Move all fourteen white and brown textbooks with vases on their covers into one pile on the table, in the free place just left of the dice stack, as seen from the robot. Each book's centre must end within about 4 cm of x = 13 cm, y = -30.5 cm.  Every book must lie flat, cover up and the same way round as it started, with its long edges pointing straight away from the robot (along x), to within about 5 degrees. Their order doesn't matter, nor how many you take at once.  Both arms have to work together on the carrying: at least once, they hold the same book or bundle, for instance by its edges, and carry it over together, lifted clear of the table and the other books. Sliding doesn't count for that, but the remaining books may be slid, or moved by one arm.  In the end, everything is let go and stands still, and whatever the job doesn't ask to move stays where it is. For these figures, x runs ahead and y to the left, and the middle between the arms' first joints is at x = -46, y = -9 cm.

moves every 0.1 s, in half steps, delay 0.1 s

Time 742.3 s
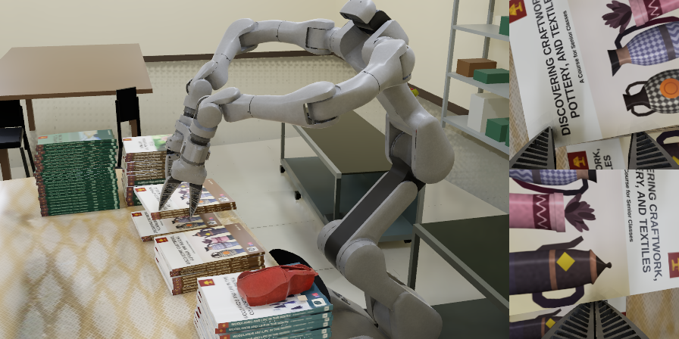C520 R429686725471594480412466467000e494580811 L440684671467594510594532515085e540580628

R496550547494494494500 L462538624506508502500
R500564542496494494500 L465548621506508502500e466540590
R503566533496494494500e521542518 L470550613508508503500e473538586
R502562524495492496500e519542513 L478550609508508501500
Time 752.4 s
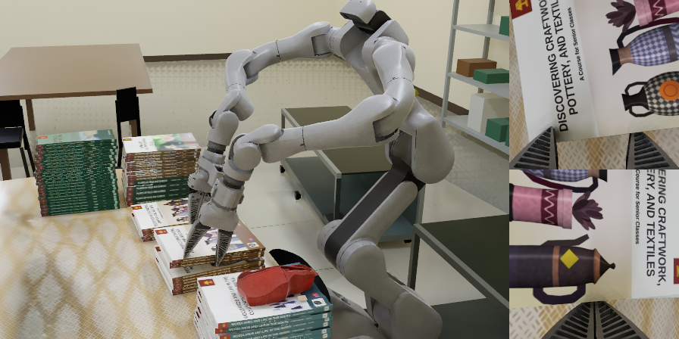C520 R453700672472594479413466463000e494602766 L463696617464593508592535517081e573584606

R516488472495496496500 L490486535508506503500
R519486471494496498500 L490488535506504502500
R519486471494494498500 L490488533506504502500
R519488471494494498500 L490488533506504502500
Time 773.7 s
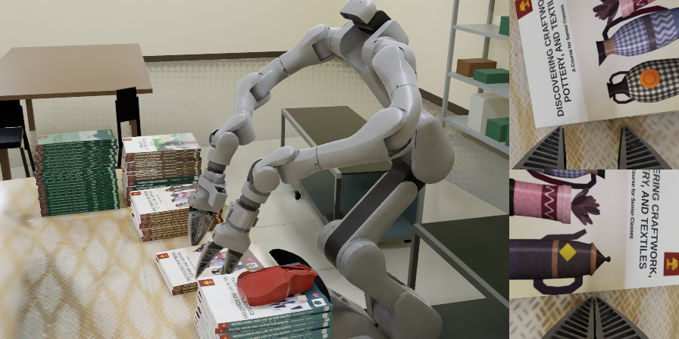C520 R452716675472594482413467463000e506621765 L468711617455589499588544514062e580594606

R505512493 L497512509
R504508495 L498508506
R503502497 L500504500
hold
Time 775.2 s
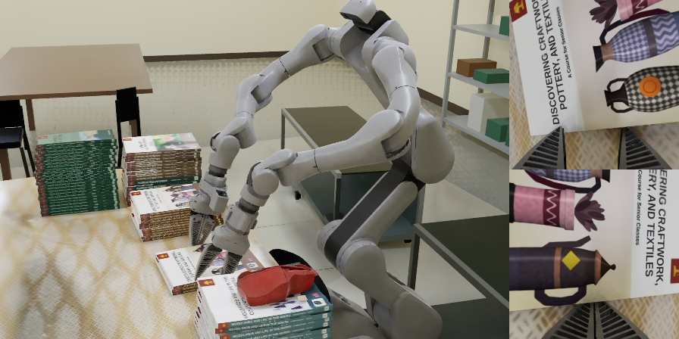C520 R453718674472594482413467462000e507622763 L467714618455589499588544514062e578595607

R502504494 L494500506
R503502492 L493498508
R503500491498498499500 L493496513
R507498487 L491494518504502501500
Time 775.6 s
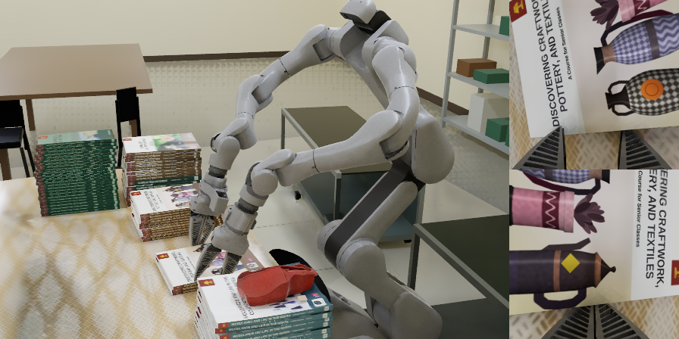C520 R453719673472594482413467463000e508622762 L467714619455589498588544515062e578596607

R508496484496496499500 L490492522504504501500
R509494480 L488492528506504502500
R511494474496496499500 L486490533505506504500
R512488472496494499500 L485484535505506504500
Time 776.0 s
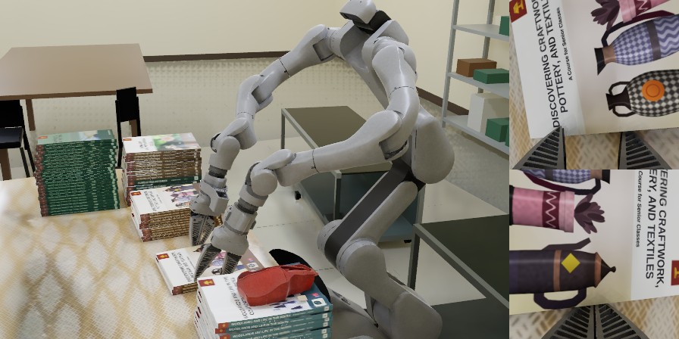C520 R453719673472594482413467462000e508622762 L466714618455590498588544515062e577596607

R515482471496494499500 L485478537505506504500
R515474471494494498500 L485470537506506502500
R515466471494494498500 L484462539506506502500
R514462473496494499500 L482456538505506504500
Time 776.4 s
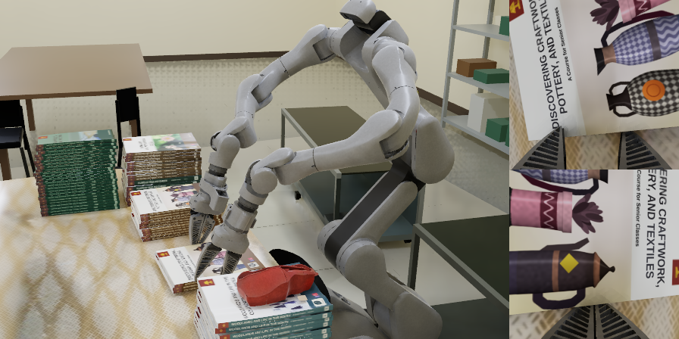C520 R453717673472594482413467462000e507621762 L467713618456590498589544515062e578595607

R512462472496494499500 L483456536507506505500
R514474473494494498500 L485468537507506505500
R515486476494494498500 L486480540505506504500
R517490476496496499500 L486486540506506502500
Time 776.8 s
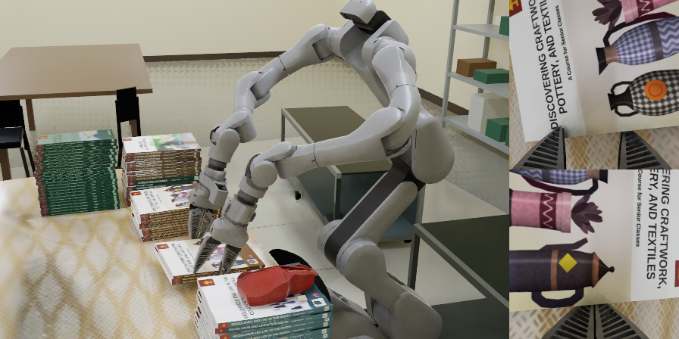C520 R452713672472594482414467462000e505619763 L466708618455589498588544515062e579593606

R516492474496496499500 L487486538506506502500
R516492472496494499500 L487488538506506502500
R516492472494494498500 L487488538505506504500
R516492472494494498500 L487488538505506504500
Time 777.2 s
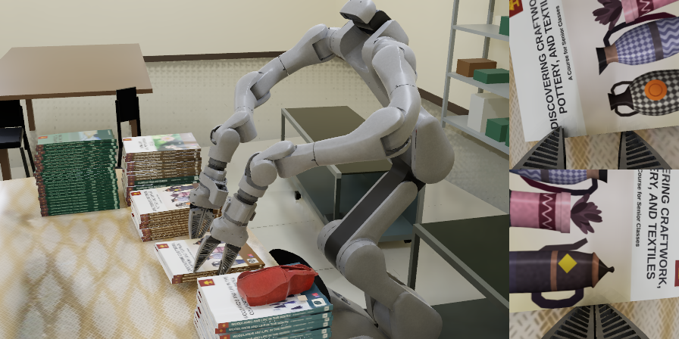C520 R452712673471594482413467463000e505619763 L466708619456590498588544515062e579593606

R516492472494494498500 L487488538505506504500
R516492472494494498500 L487490536506506502500
R516492472494494498500 L487490536506506502500
R516492472494494498500 L487490536506506502500
R516490472496494499500 L487488536505508504500
R516490472497494497500 L487488536505508504500
R516490472495494496500 L487488536505506504500
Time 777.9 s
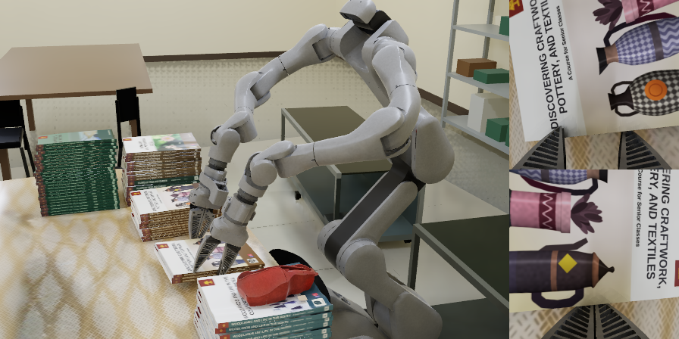C520 R453713673471594482413467463000e505619763 L466708619455590498588544515062e579593606

R516492472494494498500 L487490538506506502500
R509480480494494500500 L479478546505506504500
R502466488494494500500 L473464556507506505500
R492446504496494501500 L463442574506508506500
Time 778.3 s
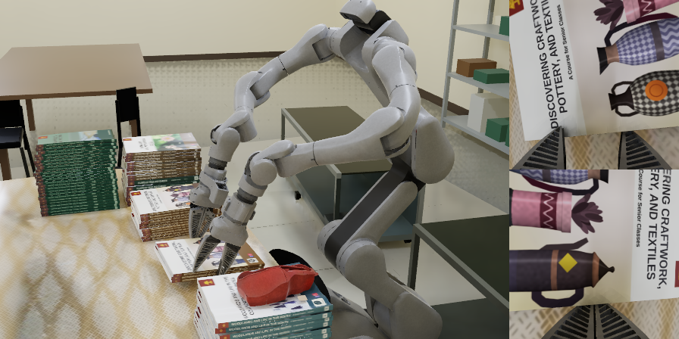C520 R452712674471594482414466462000e504619765 L466707619455589498588544515062e578593606

R486430514496494501500 L457426584504510506500
R482414526496496501500 L456408593504510506500
R482406532496496501500 L455396596504508506500
R484408539496496499500 L454396598504508506500
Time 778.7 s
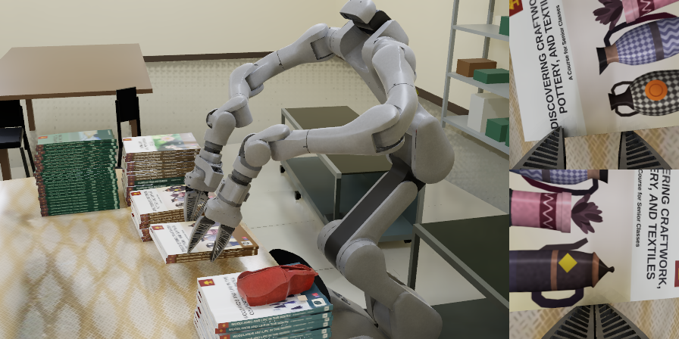C520 R448699682470594482414465463000e499613773 L461695628455589498588545515062e575591607

R486414544496496499500 L455398601504510506500
R485436559497496497500 L451418612504510506500
R483456570497496497500 L447436623503510503500e433504533
R479478575497496497500 L451464631504510501500
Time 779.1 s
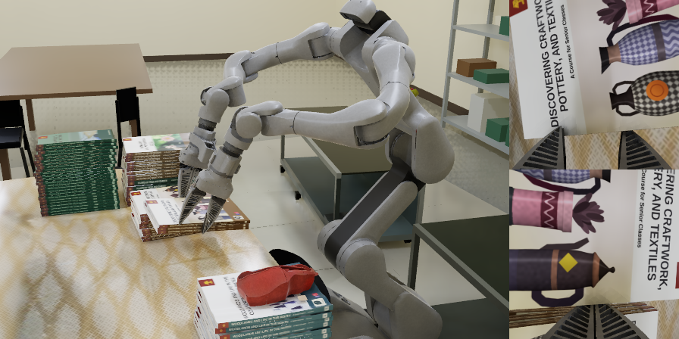C520 R442687697470594483413466464000e494605787 L454681642454589499588546514062e567589609

R477490575497494497500 L451478631506508502500
R478494573497494497500 L453484632504508501500
R478494573495494496500 L453484632503508503500
R478494573495496496500 L453484632503508503500
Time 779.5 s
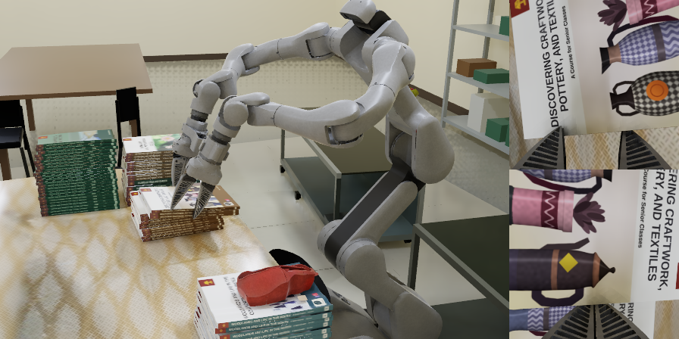C520 R434685716470594483413466464000e497602803 L446679662454589500588545513062e553591619

R479496571495496496500e528496563 L453486630502510501500e425484573
R478496568495494496500e530496558 L453486630502510501500e429478579
R477500570497494497500 L453478632503508503500
R500500500500500500500 L500500500500500500500
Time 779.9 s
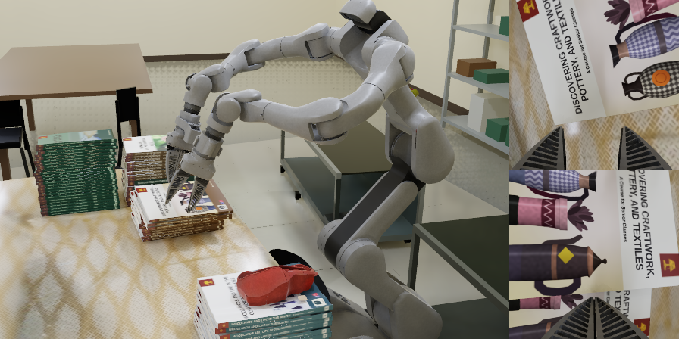C520 R428684732472594481413466463000e501600815 L441680674455589499588545512062e545591627

R500500500 L500500500
R501500504 L498510487
R494502517 L493500525
L495494502
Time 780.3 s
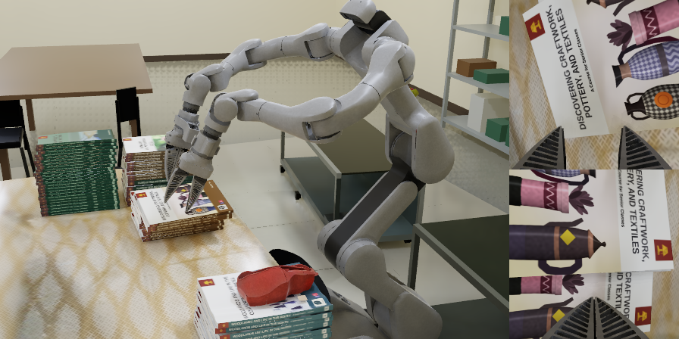C520 R427684734471594481413466463000e503600818 L440681677455589499589545512062e542592631

L496494501
L497496501
hold
hold
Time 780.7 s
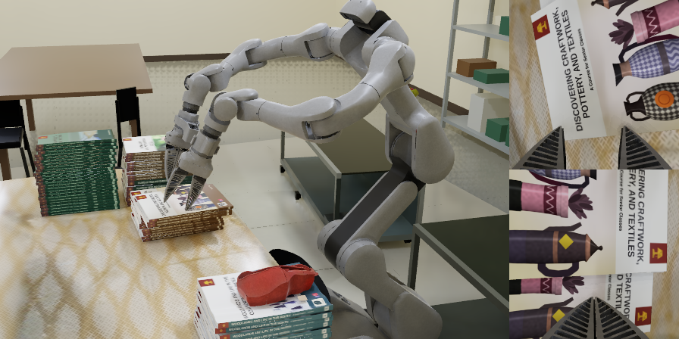C520 R427684734471594481413466463000e503600818 L440681677455589499588545512062e541592631

hold
R499500510 L507498498502498494500
R496500522501502498500 L515498495505496491500
R491502542501504498500 L527500490507490486512
R489502555501506498500 L538506484509486480512e492466497
R487504566503506499500 L540504483510484478518e491458497
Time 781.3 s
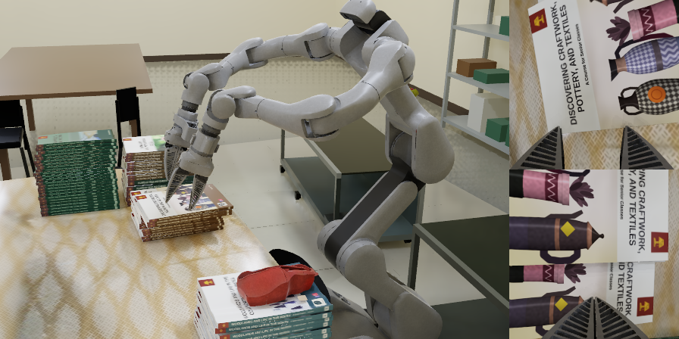C520 R426684740472594481412467465000e504599821 L443681676461592500591538518069e541590631

R485504565502506501500 L535496474509484480512
R487504559500506500500 L537502479509486480515
R488504557501506498500 L536508481509486480510
R491516542 L527522489505490485509e493476502
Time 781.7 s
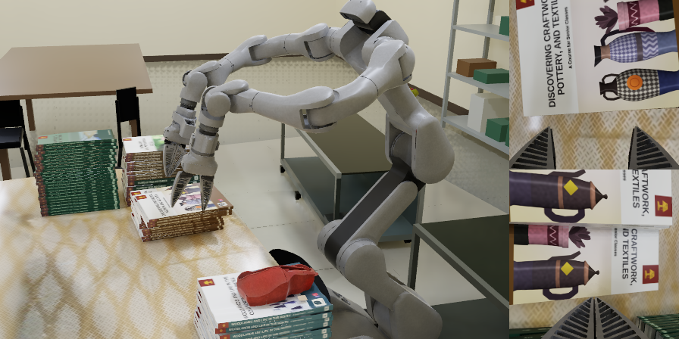C520 R423685751472594483411467468000e508597826 L450681672474597503593524529088e540584630

R497526527502504501500 L518532496503494491505e492482504
R502538511 L503536497
R504546506 L503546503
R506548502 L509558512
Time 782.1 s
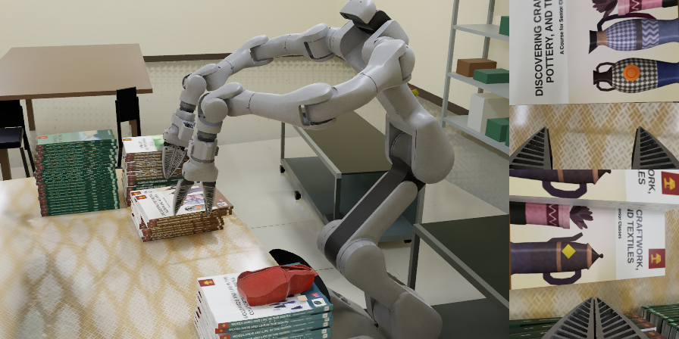C520 R422690756471594484411467470000e509598827 L452687670478598503592519534094e539583631

R507546498 L509558512
R508536496e505524491 L507544515e493510513
R508526494e503522492 L507530517e492502512
R511522493 L497512520
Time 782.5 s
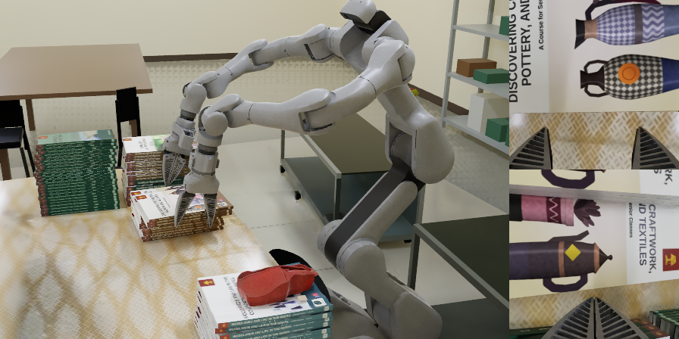C520 R422697755471594484410467470000e510602826 L453696672479598504592518534094e538587634

R506516494 L496510522
R501506498 L502510518
R499504504 L507508511
R499502504 L508508507
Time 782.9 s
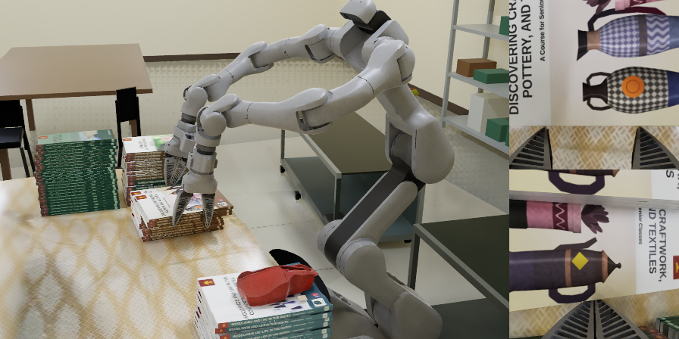C520 R424699754472594483410468470000e510603825 L451697674479598503592519534094e536587636

R499502504 L509508505
R499502504 L507506505
R499502504 L504502501
hold
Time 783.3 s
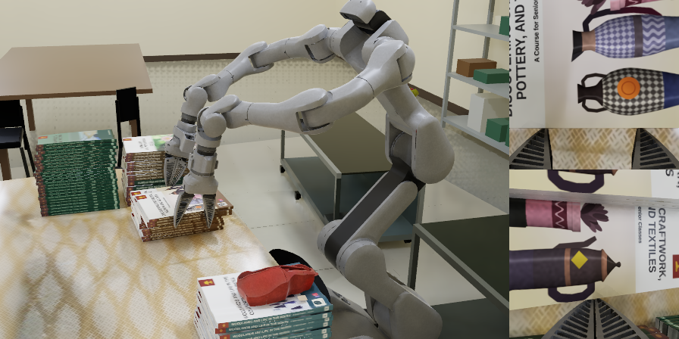C520 R423699754471594484410468470000e510603825 L452698674480598504592518534094e536587636

hold
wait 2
L500500506
L498500512
L496500518
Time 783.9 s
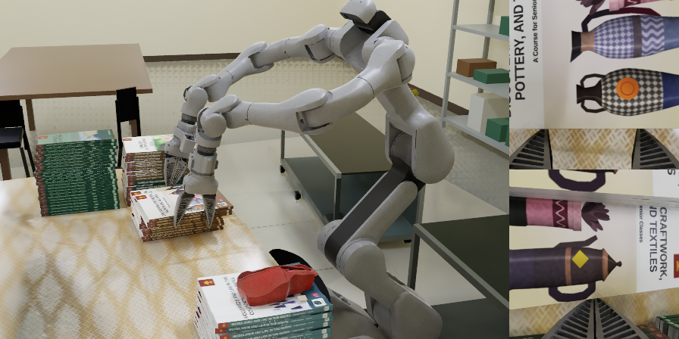C520 R423699754471594484410468470000e510603825 L452698675480598504593518534094e536587636

L496502516
L496502516
L496500518
L496500522
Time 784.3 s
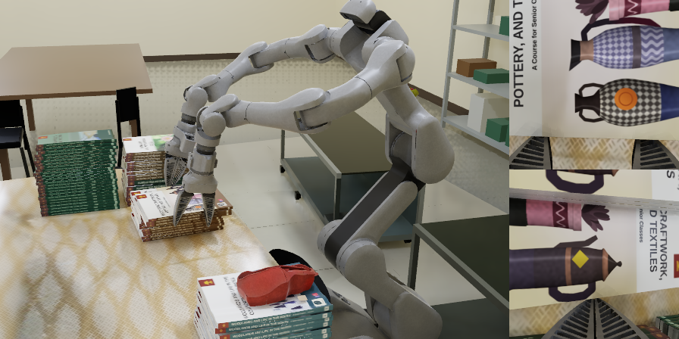C520 R423699754471594484410468470000e510603825 L451698677480598504592518534094e535587638

L496500524
L493498525
L491498526
L491496526
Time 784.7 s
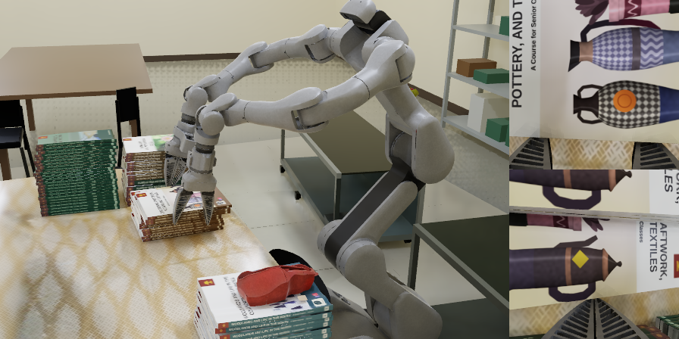C520 R423699754471594484410468470000e510603825 L450698681480598504592518534094e533587641

L491496526
L488496528
L485496529
L484494533
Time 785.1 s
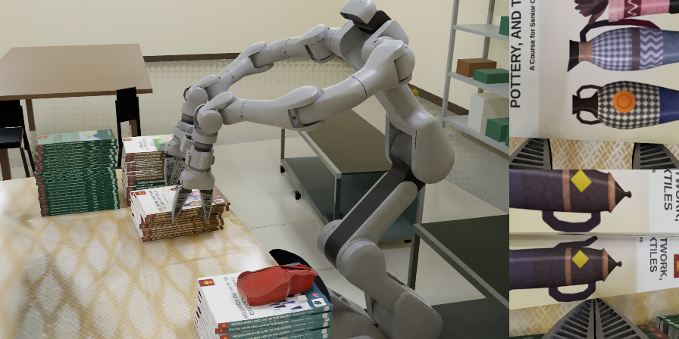C520 R423699754471594484410468470000e510603825 L449698686480598504592517534095e532587646

L484494533
L484494533
L484494533
L485494535
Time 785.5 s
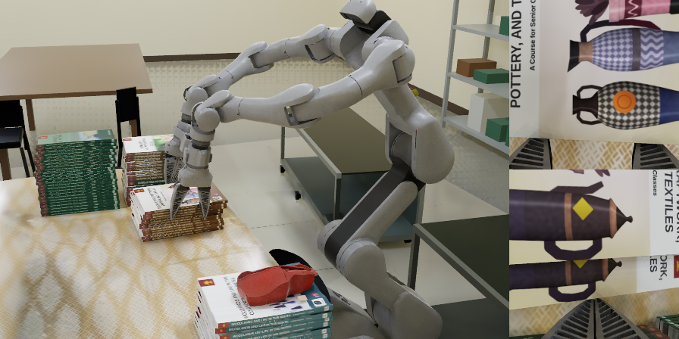C520 R423699754471594484410468470000e510603825 L447698690480598504592517534095e530587651

L483494534
L485496531
L485494529
L487494523
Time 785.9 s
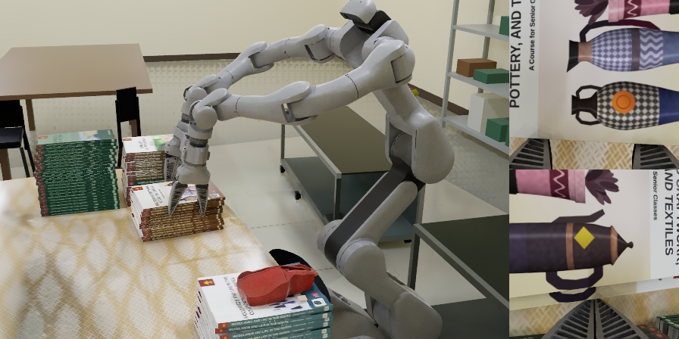C520 R423699754471594484410468470000e510603825 L445698696481598504592517534095e528587657

L489494519
L489494517
L490494516
L492494512
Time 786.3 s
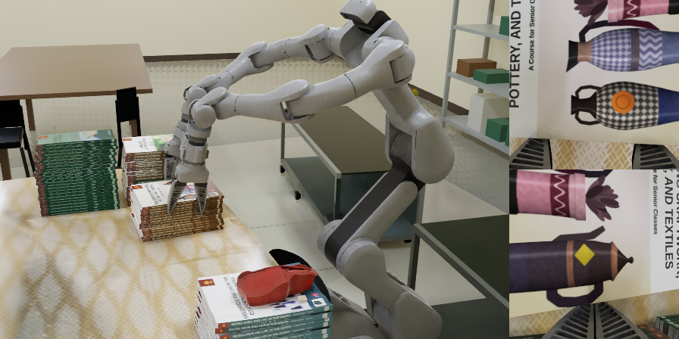C520 R423699754471594484410468470000e510603825 L444698699481598504592517534095e527586660

L494494506
L494494506
L494494504
L494494504
L494494506
L494494506
L494494504
R498498506 L498494493
R496496511 L500492481
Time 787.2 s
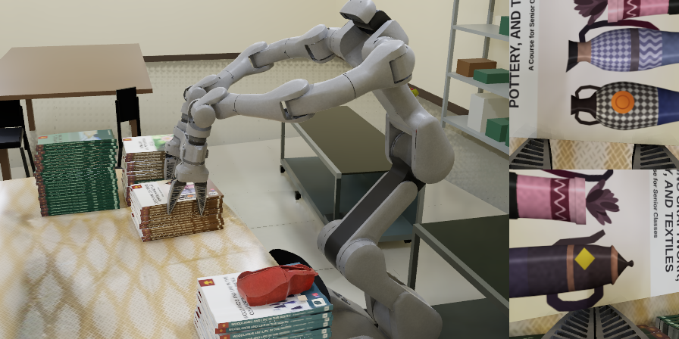C520 R423699754471594484410468470000e510603825 L444698700481598504592517534095e527586661

R496478511 L500476481501500504500
R496462505 L499460485501498509500
R494432498 L496434488502498513500
R492412499 L499418485500498517500
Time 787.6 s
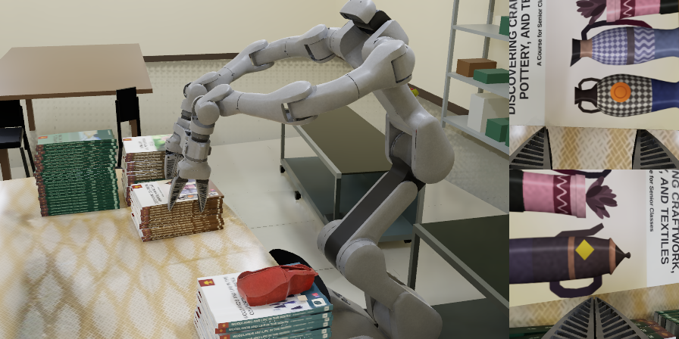C520 R424695756472595485410468469000e510601827 L445693698477597505592520534095e529586653

R504402499496500505533 L495414477499498521507
R520402499495500509533 L496418469500498523507
R540420500493500513540 L493432461501498522517
R553432500494502517540 L495450456500498519514
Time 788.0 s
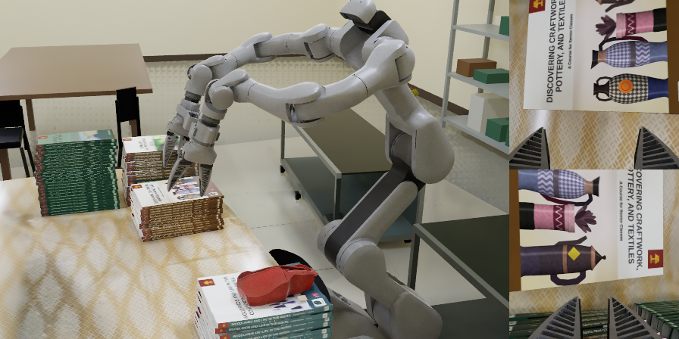C520 R425680755469593483412465469029e512596831 L445679696466594506589530534100e533584642

R548456502495502513540e543484539 L496468463499496515513
R537470505497502508540 L497478471500496513508
R529502508500500500540 L497488484500498506500
R512500502500500500534 L497494490
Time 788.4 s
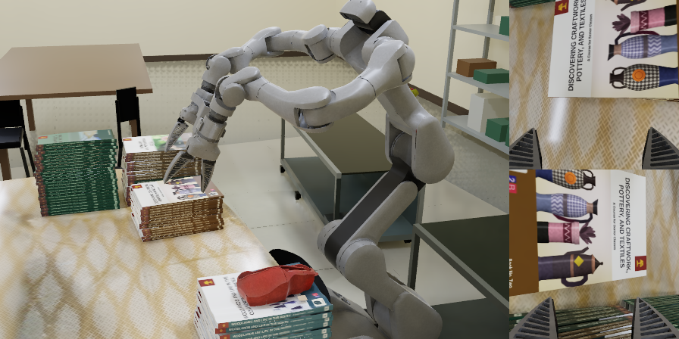C520 R434669755460589480415455471095e519591838 L445671690456589506585539535118e538585633

R501498498498500499518 L495494496
R501496498498500499506 L495494496
L495496496
R499496497 L495496496
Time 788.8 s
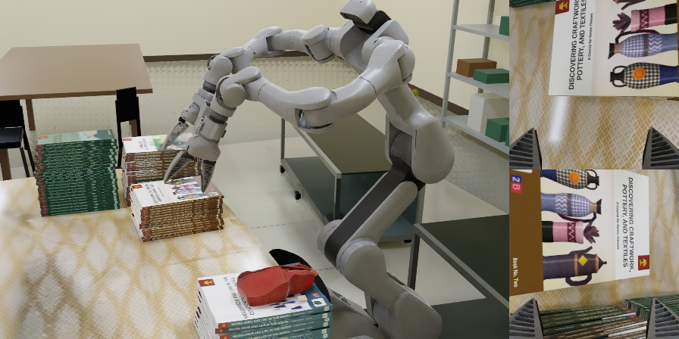C520 R435669756460589480415455471119e520591839 L445671689456589506585540535118e538586632

L497496497
L496496499
hold
hold
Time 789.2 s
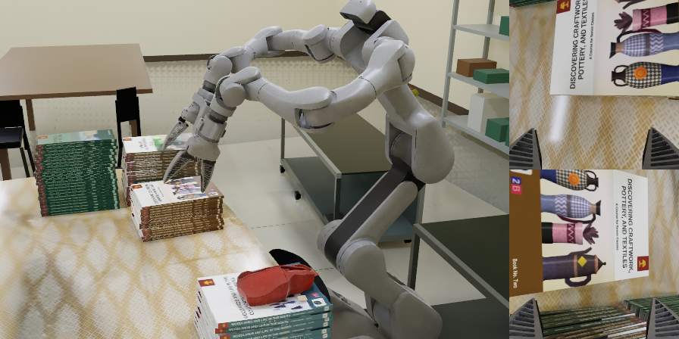C520 R435668755460589479415455471119e520591839 L444671689455589506585540535118e538585632

hold
hold
hold
hold
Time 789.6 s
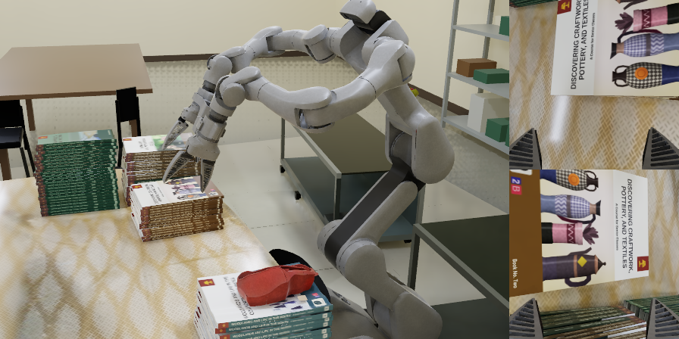C520 R435668755460589479415455471119e520591839 L444671689455589506584540536118e538585632

hold
hold
hold
hold
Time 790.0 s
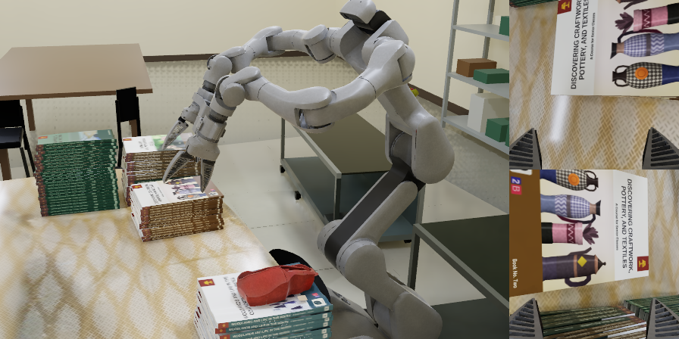C520 R435668755460589479415455471119e520591839 L444671689455589506584540536118e538585632

hold
hold
hold
hold
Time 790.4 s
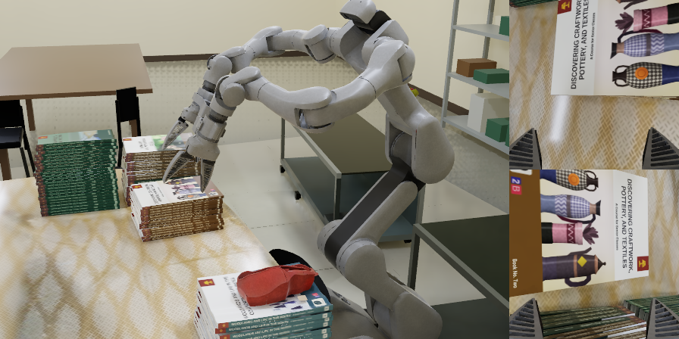C520 R435668755460589479415455471119e520591839 L444671689455589506584540536118e538585632

done
